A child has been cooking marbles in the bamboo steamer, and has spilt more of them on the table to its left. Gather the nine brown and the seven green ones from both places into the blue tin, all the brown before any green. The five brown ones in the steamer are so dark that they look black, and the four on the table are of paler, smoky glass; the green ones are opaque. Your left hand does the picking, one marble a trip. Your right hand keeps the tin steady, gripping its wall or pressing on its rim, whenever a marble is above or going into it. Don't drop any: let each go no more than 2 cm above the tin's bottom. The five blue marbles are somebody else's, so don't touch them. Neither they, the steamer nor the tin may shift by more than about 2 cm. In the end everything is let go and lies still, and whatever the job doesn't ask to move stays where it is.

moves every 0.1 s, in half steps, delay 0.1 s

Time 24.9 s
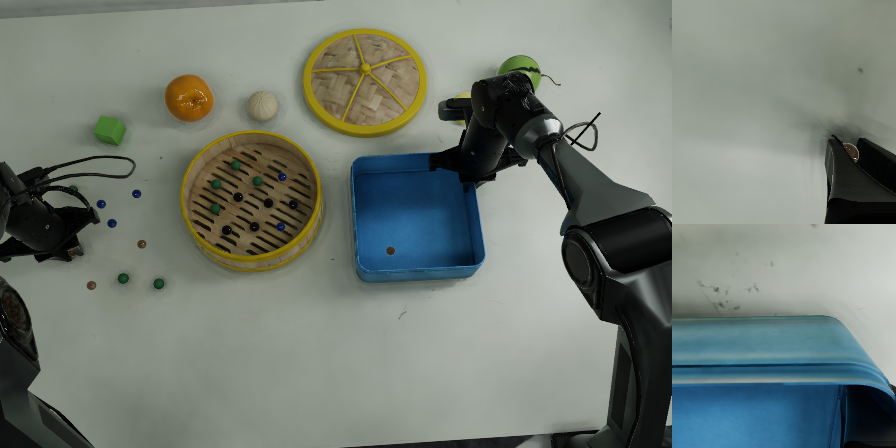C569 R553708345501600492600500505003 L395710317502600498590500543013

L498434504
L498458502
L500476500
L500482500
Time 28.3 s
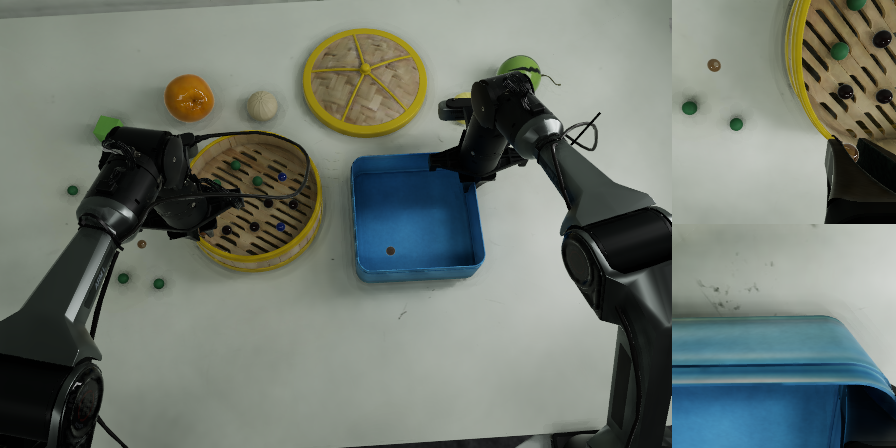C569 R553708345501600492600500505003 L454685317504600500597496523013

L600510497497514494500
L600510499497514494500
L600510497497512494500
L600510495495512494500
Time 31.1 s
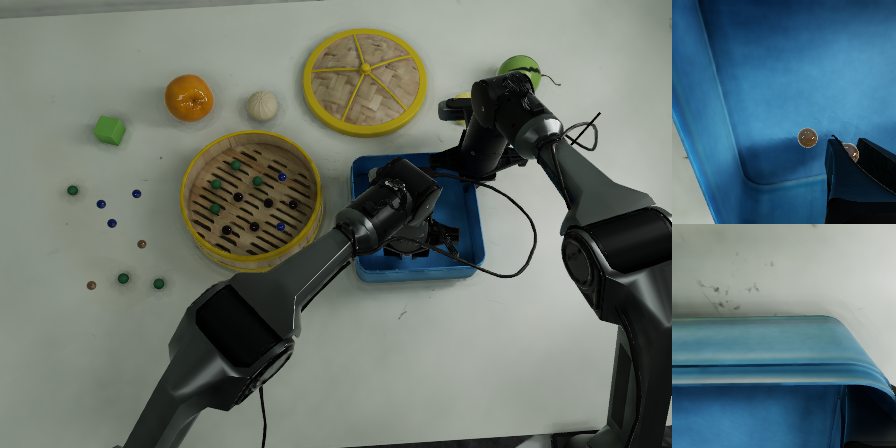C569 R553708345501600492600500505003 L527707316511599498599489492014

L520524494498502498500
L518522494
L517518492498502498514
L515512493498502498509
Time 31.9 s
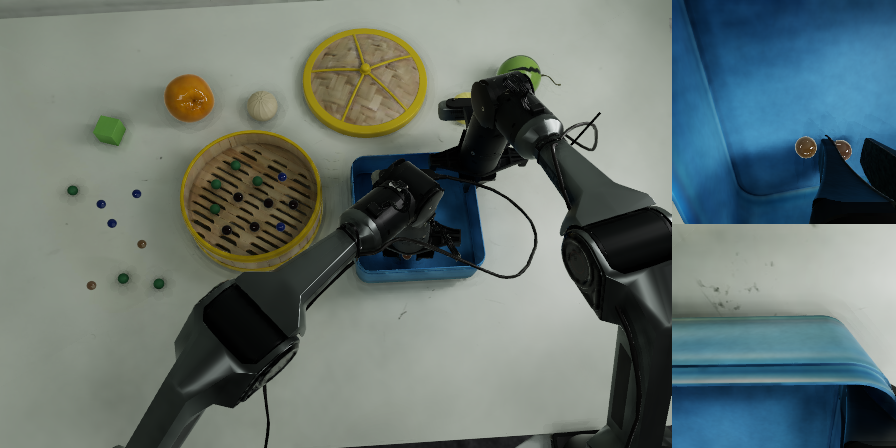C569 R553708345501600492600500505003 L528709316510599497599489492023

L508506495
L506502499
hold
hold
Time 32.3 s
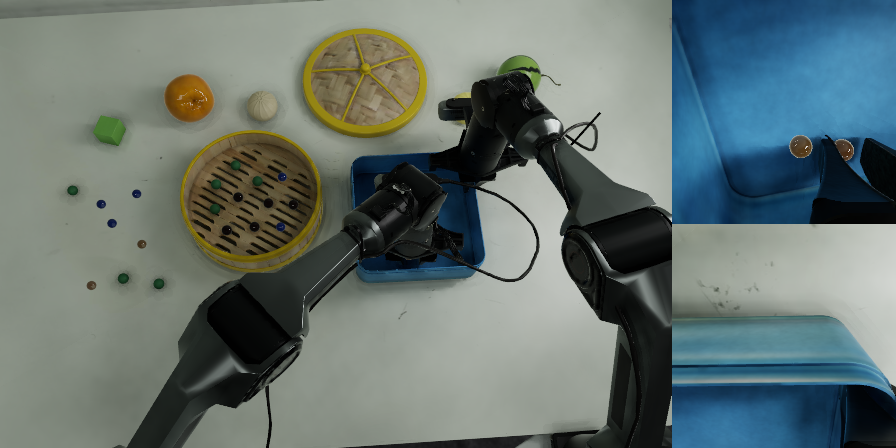C569 R553708345501600492600500505003 L529710315511599496599489491023

hold
hold
L498476500504500496500
L496454500506500495500
L486430499505498493500
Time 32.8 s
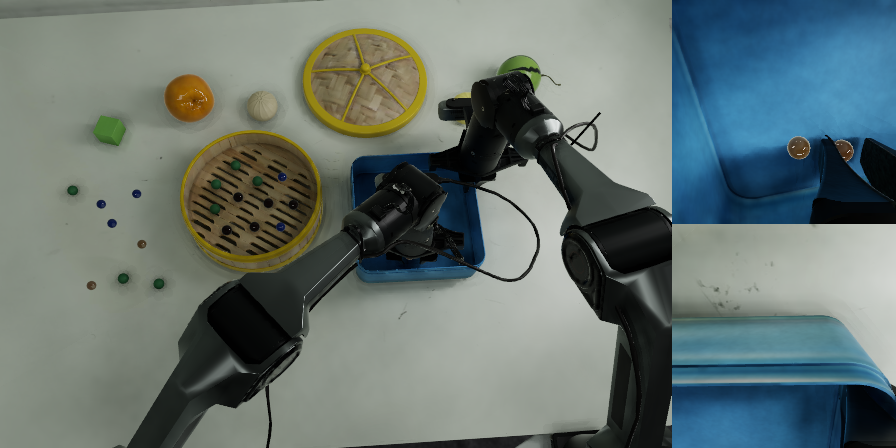C569 R553708345501600492600500505003 L529710315511599497599489491023

L476414498507498493500
L455416494504496496500
L439424494502494500500
L423438493498492504506
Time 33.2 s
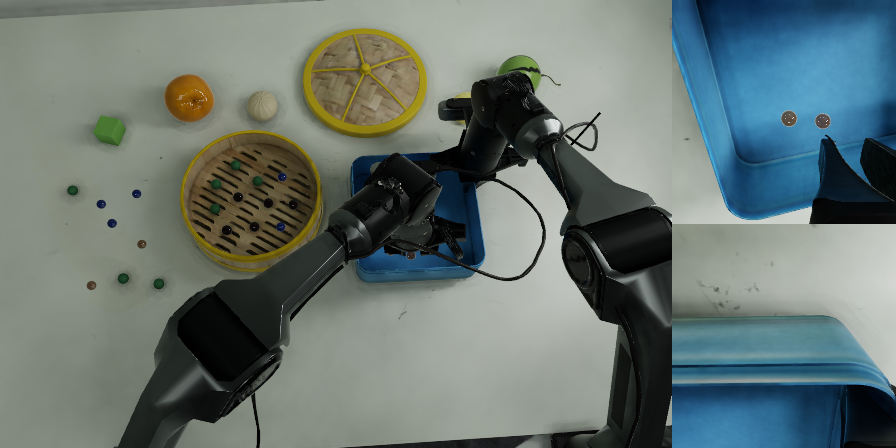C569 R553708345501600492600500505003 L527697315517599502598484492023

L413450492497492506506
L403466489495492509500
L396476487495492509500
L396482487495492509500
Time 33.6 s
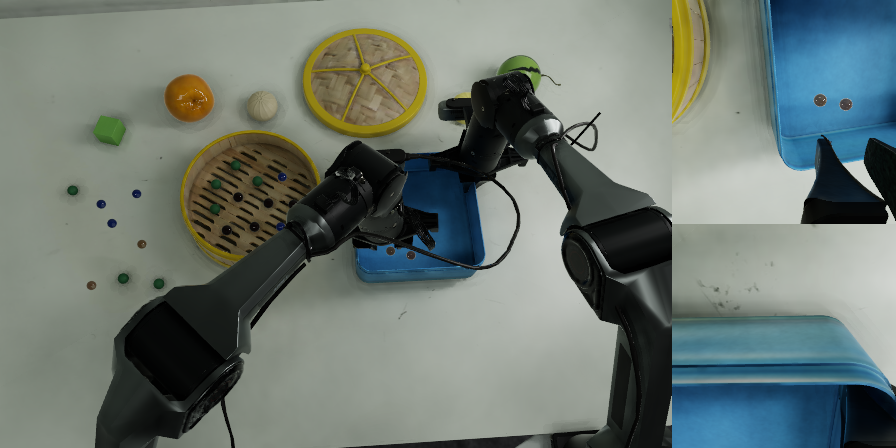C569 R553708345501600492600500505003 L516689314515599502599485497028

L397486489495492509500
L397492489493492511500
L399494489493492511500
L396496487495490511500
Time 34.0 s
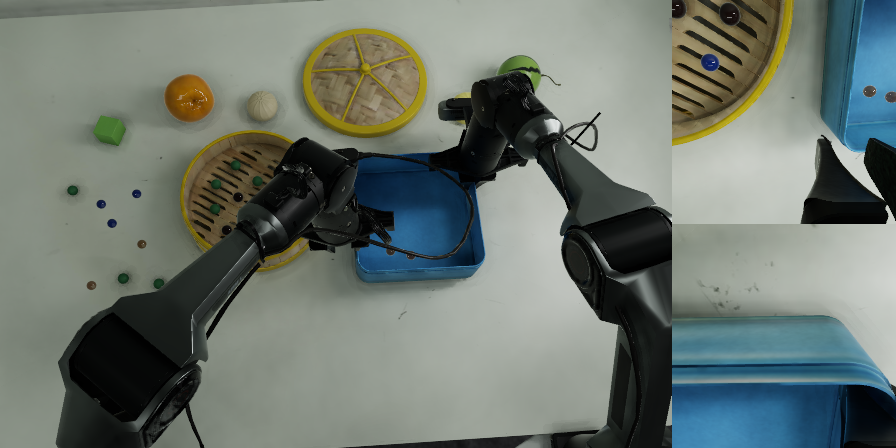C569 R553708345501600492600500505003 L503687313512599500599488502028

L396496485497490508500
L396496487499490508500
L397498489499490508500
L397498491501488506500
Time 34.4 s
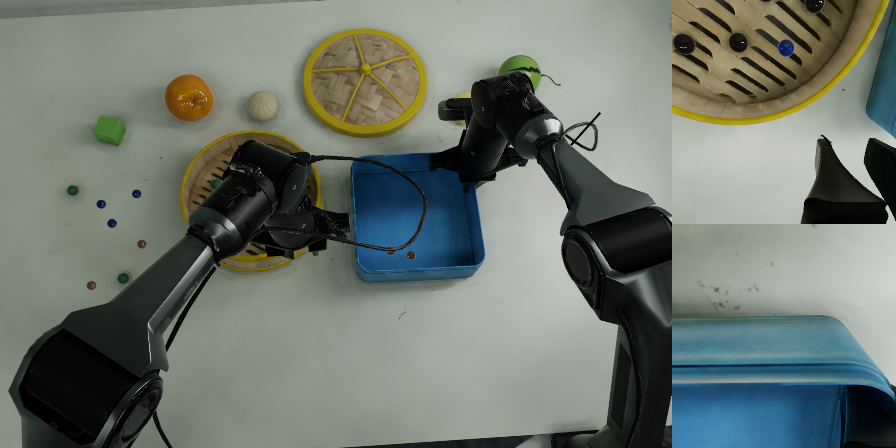C569 R553708345501600492600500505003 L486687310509600497599491510028

L399498491501488506500
L399498491503488506500
L399498491503490508500
L399498491501490508500
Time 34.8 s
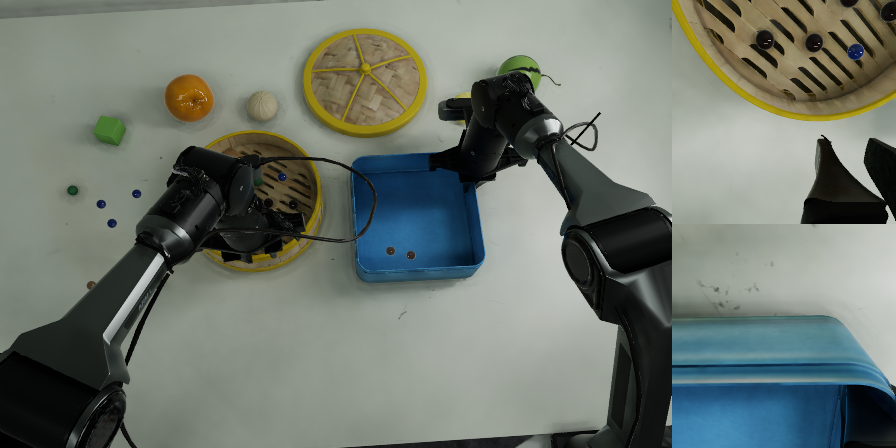C569 R553708345501600492600500505003 L472687309508600497598493518028

L399498489501490508500
L398498487501490508500
L398498487501490506500
L398500487501490506500
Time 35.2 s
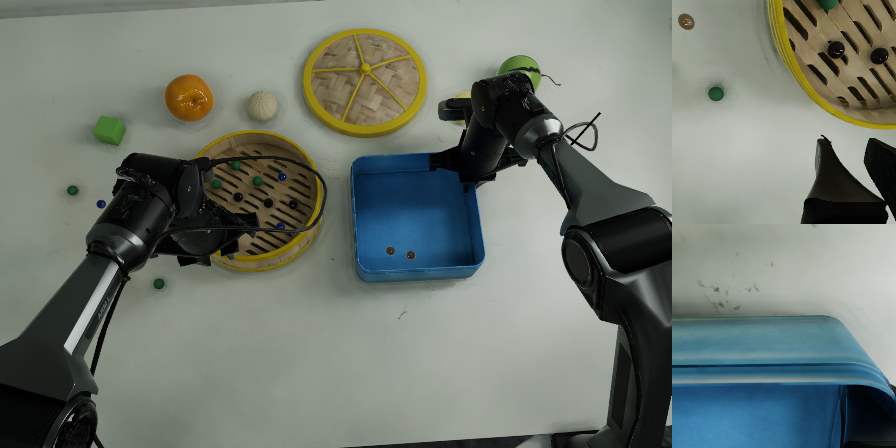C569 R553708345501600492600500505003 L459686308506600498597494524028

L398502485501490506500
L400504485499492508500
L400506485499492508500
L400506483499492506500
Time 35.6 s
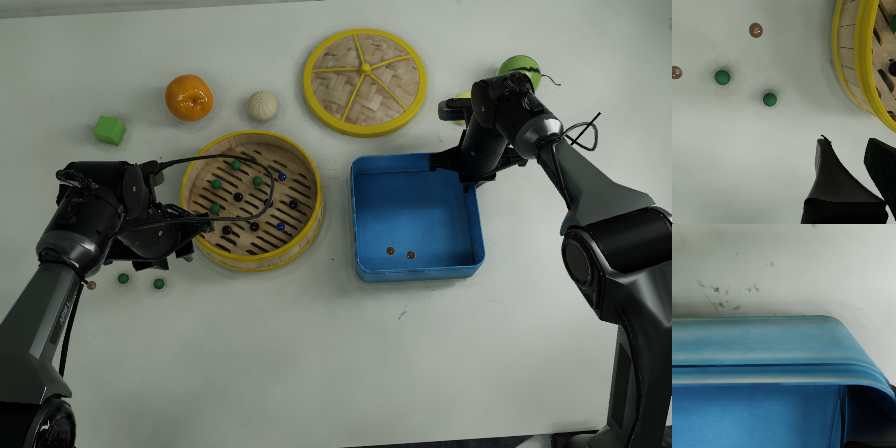C569 R553708345501600492600500505003 L442687307505600498595496531028

L402506483499492506500
L404510483499494506500
L404514481499496506500
L406518481499496506500
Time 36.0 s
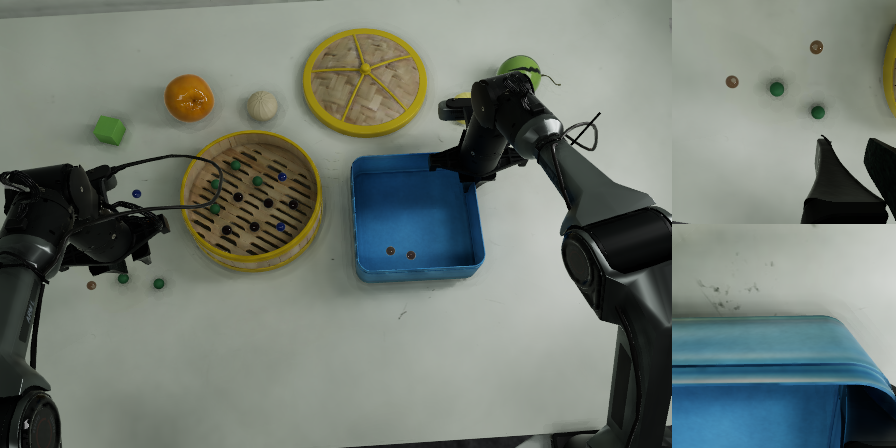C569 R553708345501600492600500505003 L427687306503600499593497537028

L408528480498496504500
L414536480496496504500
L438532482494500503500
L452536482494500503500
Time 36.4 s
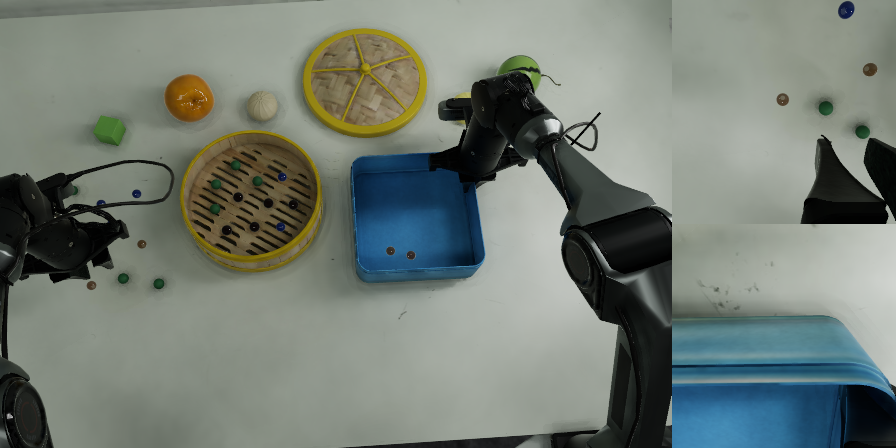C569 R553708345501600492600500505003 L414691305502600500591498540028

L458540484
L461542486
L466536485
L476532484
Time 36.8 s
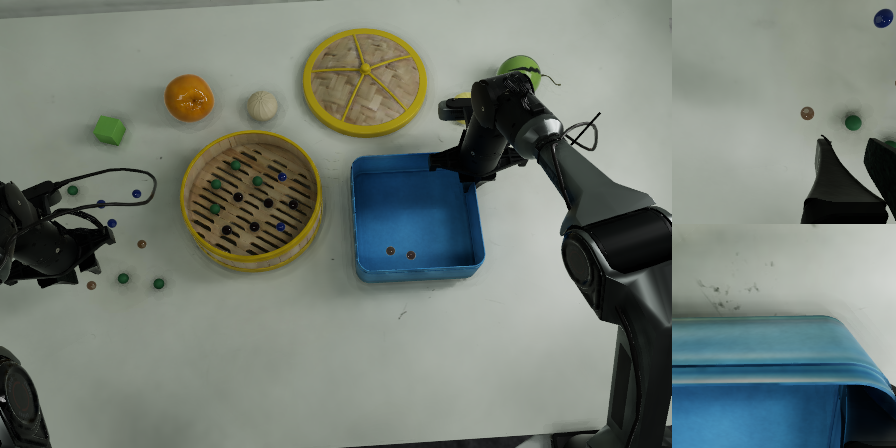C569 R553708345501600492600500505003 L408695305502600500591498541028

L484530483
L489530485
L491528485
L493528485
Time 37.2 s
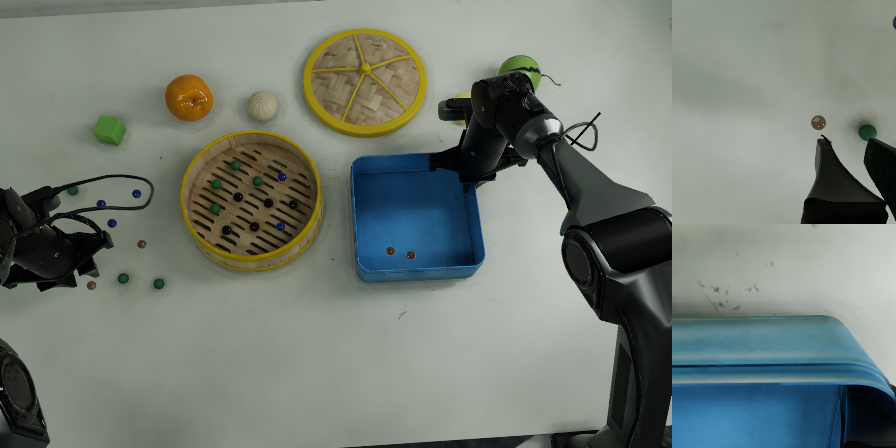C569 R553708345501600492600500505003 L406699305502600500591498541028

L493526485
L493526485
L493520485
L493514485
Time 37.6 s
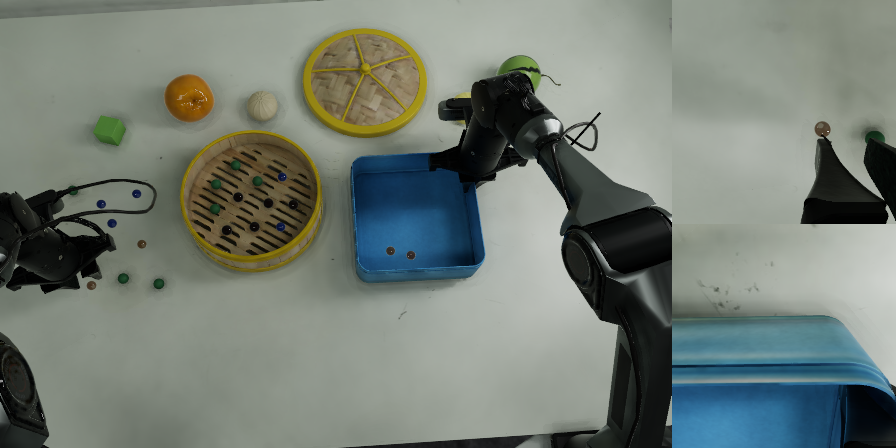C569 R553708345501600492600500505003 L406702305502600500591498541028

L493510485
L495508484
L495506486
L497504492
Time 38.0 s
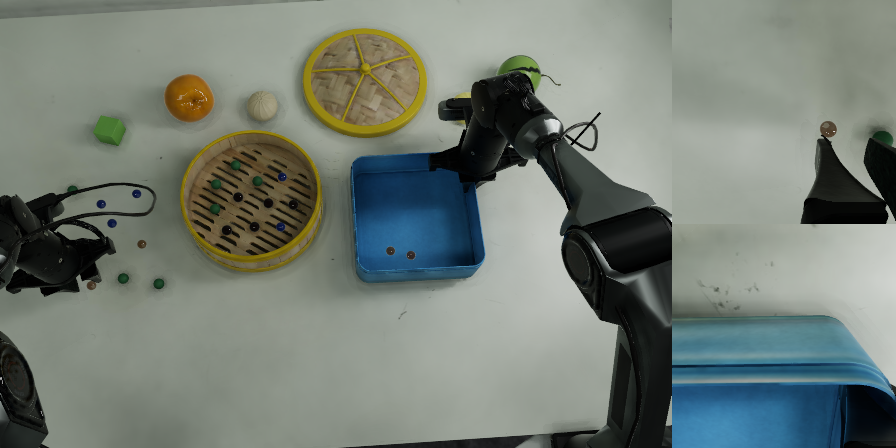C569 R553708345501600492600500505003 L406703304501600499591499540028

L498502496
hold
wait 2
L498512502
L496520504
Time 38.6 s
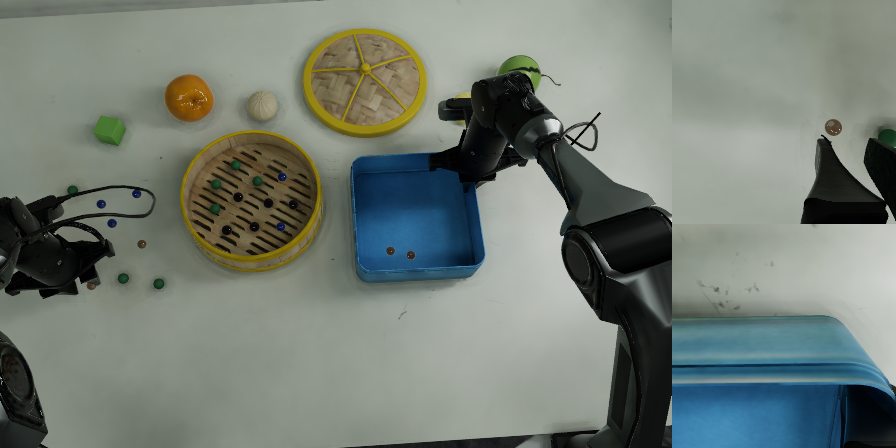C569 R553708345501600492600500505003 L405704303501600498592500540028

L497526506
L497522506
L497518506
L498516504
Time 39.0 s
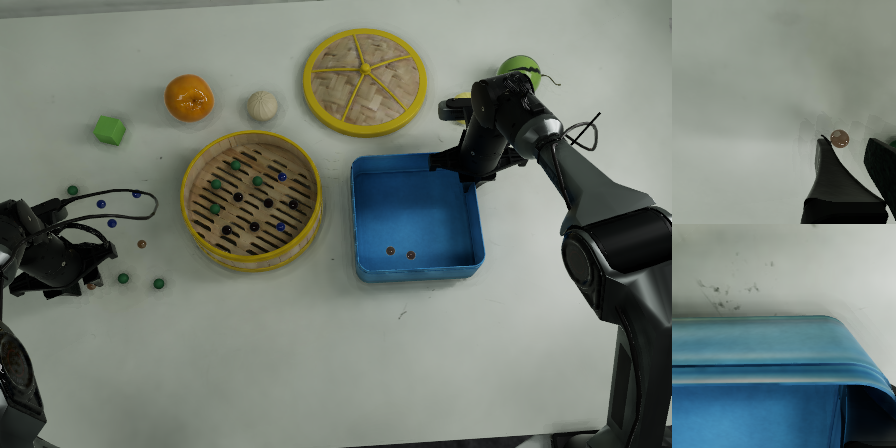C569 R553708345501600492600500505003 L405707304501600497592500540028

L498516504
L498518502
L500514502
L500508502
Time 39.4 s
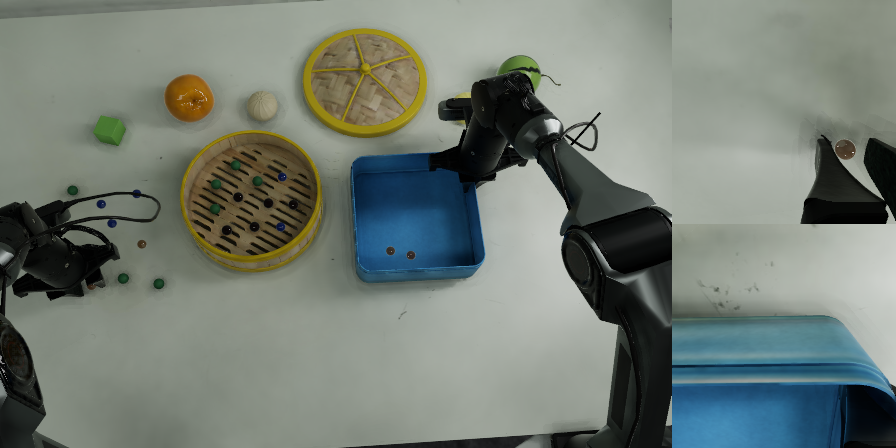C569 R553708345501600492600500505003 L405710304501600498592500540028

hold
hold
hold
L500500502502498500495
L500500500500498500495
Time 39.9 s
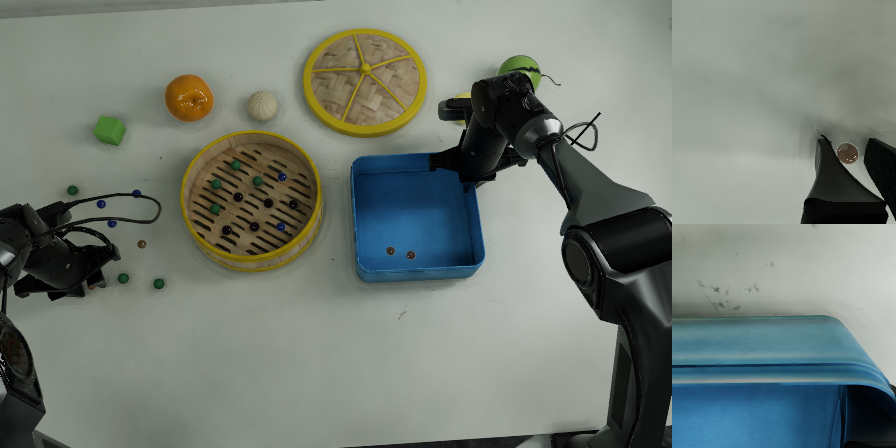C569 R553708345501600492600500505003 L404711304501600498592500540027

L500500500500498500490
L500500500500498500490
L500500500500500500490
L500500500500500500492
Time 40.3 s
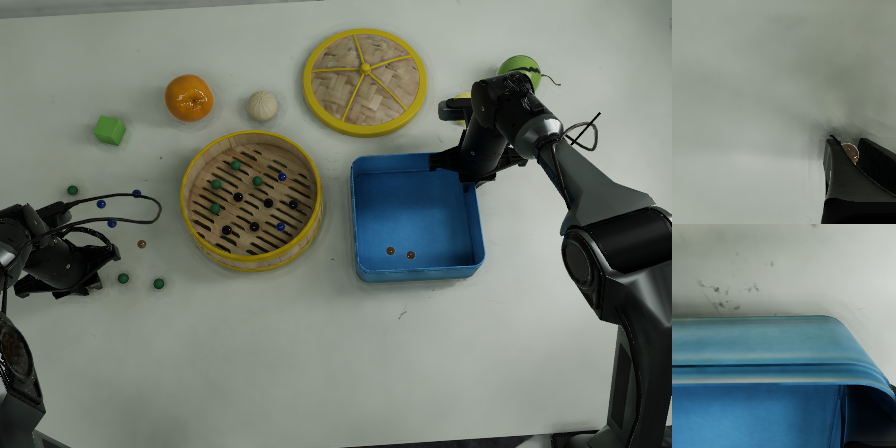C569 R553708345501600492600500505003 L404711304501600498592500540015

L500500500500500500493
L500500500500500500494
L500500500500500500495
L500500500500500500505
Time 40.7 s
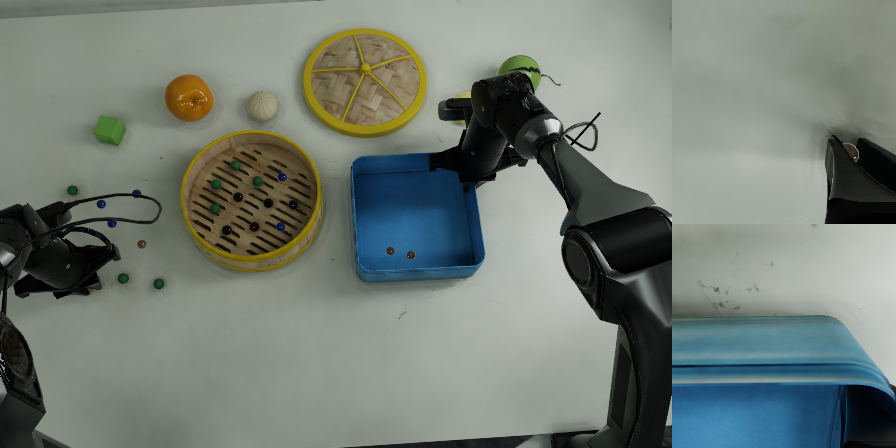C569 R553708345501600492600500505003 L404711304501600498592500540013

L500482500
L500464500
L500442500
L498422504
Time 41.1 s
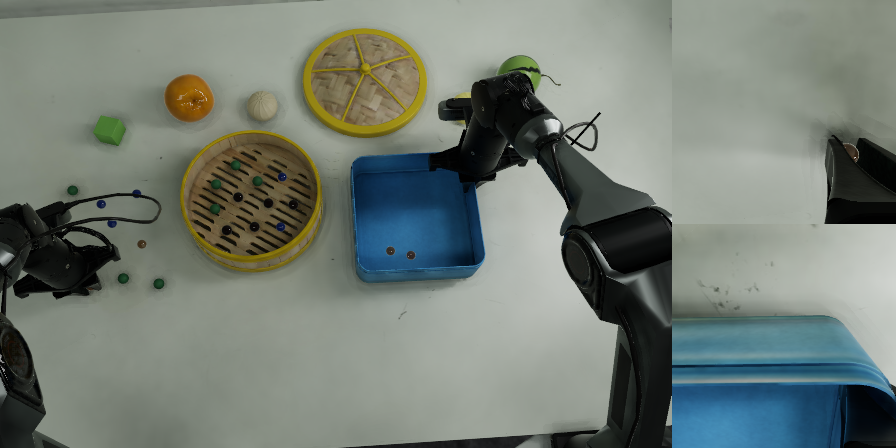C569 R553708345501600492600500505003 L405710304501600498592500540013

L498438504
L498460502
L498480500
L498484502
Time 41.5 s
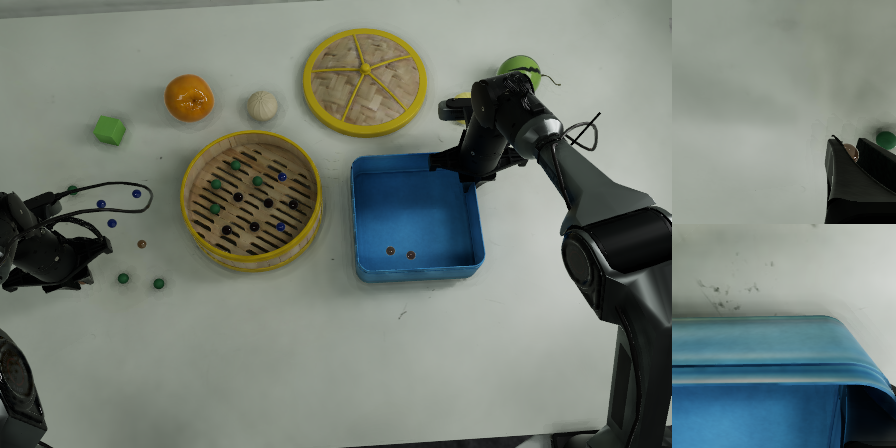C569 R553708345501600492600500505003 L405703304501600498592500540013

L496484504
L498484504
L498486502
L498492502
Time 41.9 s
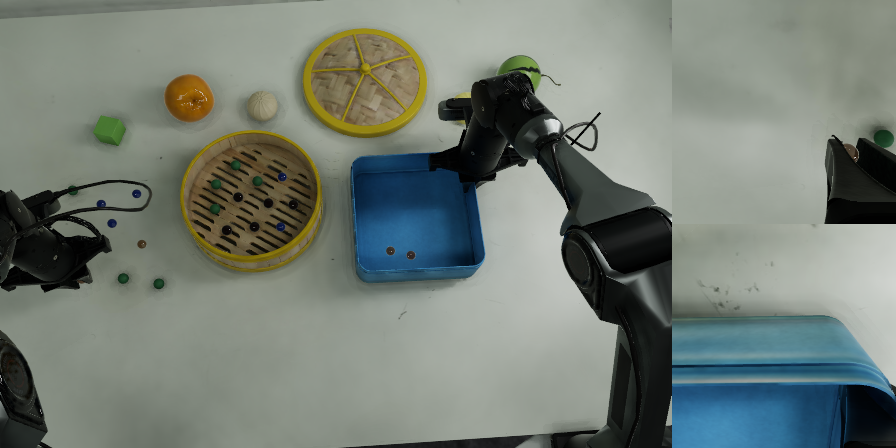C569 R553708345501600492600500505003 L405701304501600498592500540013

hold
hold
hold
hold
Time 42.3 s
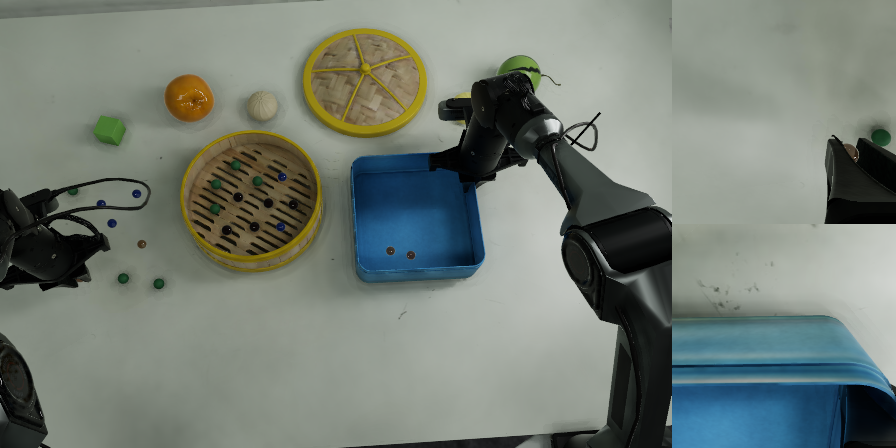C569 R553708345501600492600500505003 L405701304501600498592500540013

L510478501
L520454502
L543444506
L563448510500504500500
L579462511500506500500
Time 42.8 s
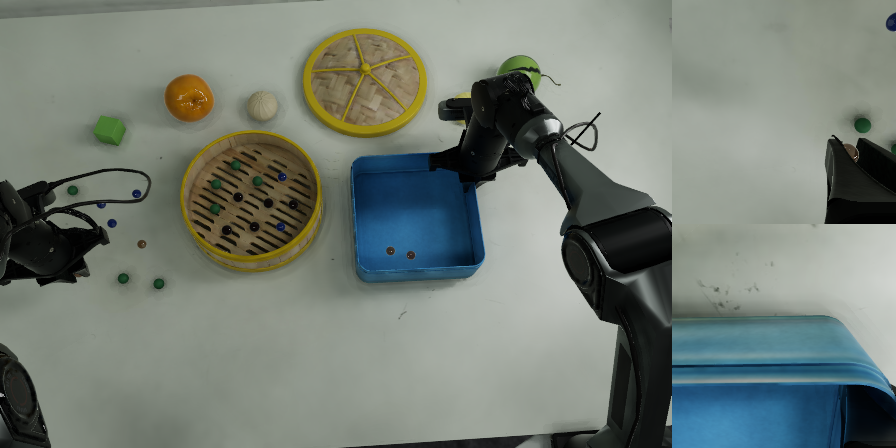C569 R553708345501600492600500505003 L408694305501600499591500541013

L587470512500508500500
L587476512502506500500
L587482512502508500500
L589486512502508500500
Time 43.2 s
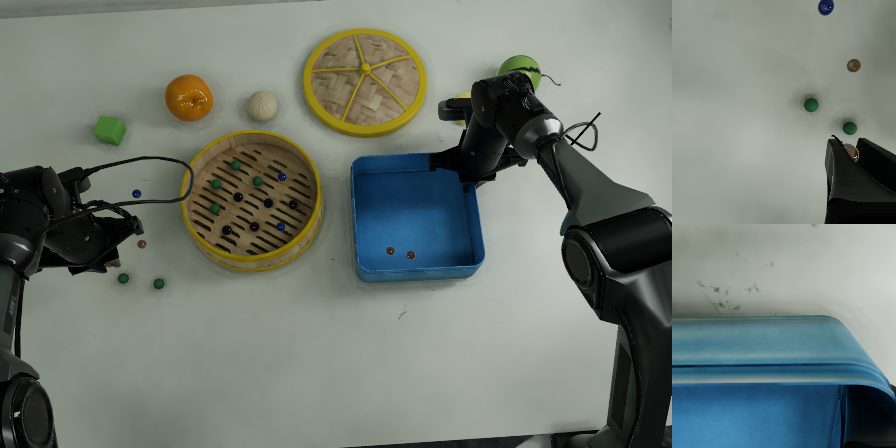C569 R553708345501600492600500505003 L421689307500600499593500537013

L590488514502510500500
L590490514502510500500
L590492514502510500500
L589494512502510502500
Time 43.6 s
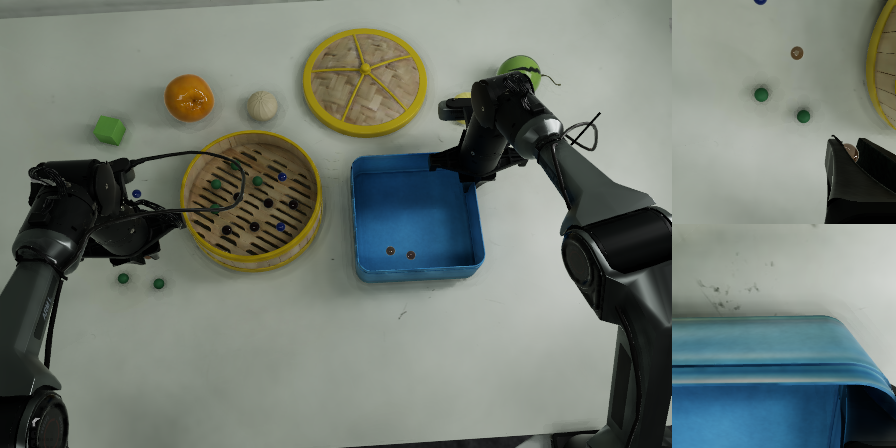C569 R553708345501600492600500505003 L434687309500600500594500533013

L591498512502512502500
L591504512500512502500
L589508512500514500500
L589510512498514500500
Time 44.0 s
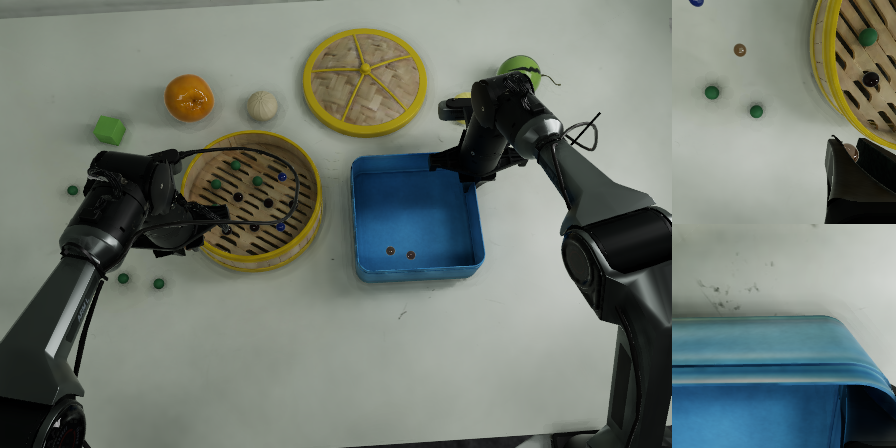C569 R553708345501600492600500505003 L448685311500600503596499527013

L589510512498514500500
L589510512500514502500
L591512510500514502500
L591512510500514502500
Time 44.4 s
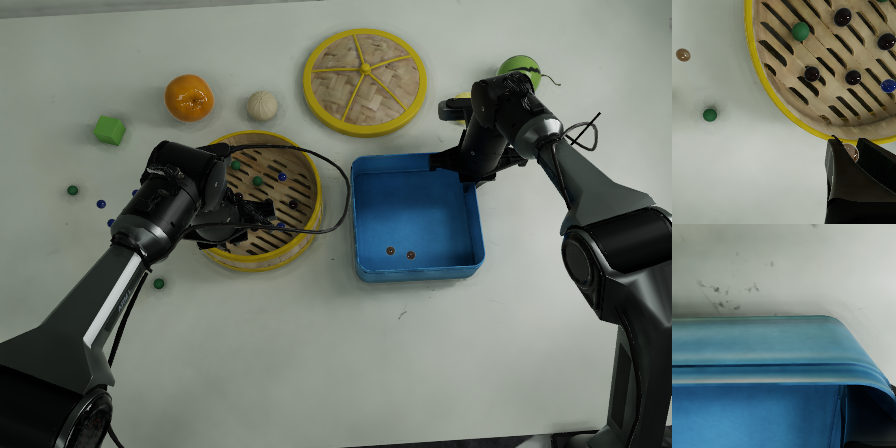C569 R553708345501600492600500505003 L464685314500600505598499519013

L589512510500514502500
L589512510500514502500
L591512510500514502500
L589512508500514502500
